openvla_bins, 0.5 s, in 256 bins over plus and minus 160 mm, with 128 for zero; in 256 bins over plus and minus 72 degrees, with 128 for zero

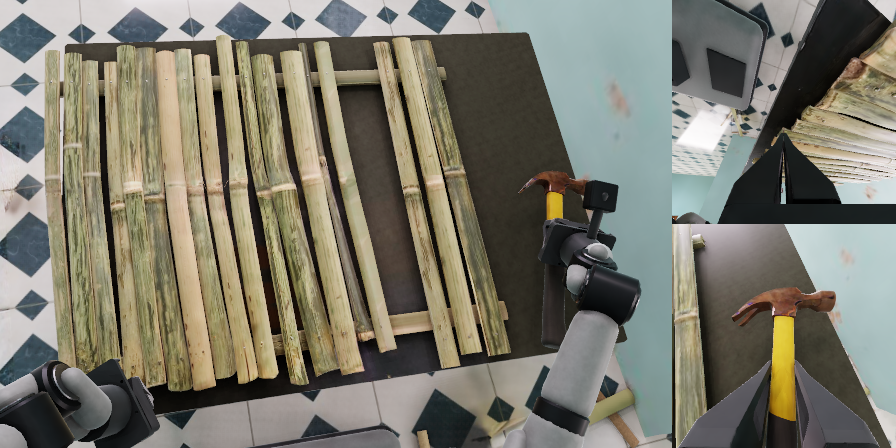R 368 7 939, -3 -36 93, 97 20 10, 26. L -254 235 744, 14 19 97, -52 -82 24, 0. Camera 870, 16 -35 -92

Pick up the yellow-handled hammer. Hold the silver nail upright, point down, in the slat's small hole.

128 127 123 128 128 128 0 127 129 127 127 128 127 0
